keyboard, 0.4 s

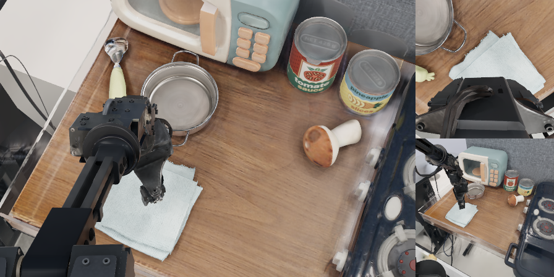R -79 723 274, -1 100 -1, 44 0 -90, 51. Camera 770, 0 91 40, 100 0 0

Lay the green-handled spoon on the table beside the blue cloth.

> a9 r5 w28 i1 q17 x8
